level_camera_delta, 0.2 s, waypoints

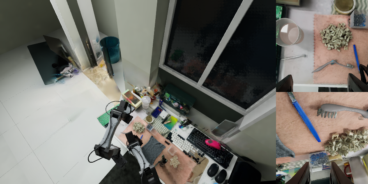R 4 1217 369, 24 83 50, -73 -18 65, 26. L -84 1031 490, 24 92 32, 79 1 -62, 64. Camera 1301, 0 81 59, 100 0 0

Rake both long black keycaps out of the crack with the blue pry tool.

R496521495496496494499 L505490506504500496499
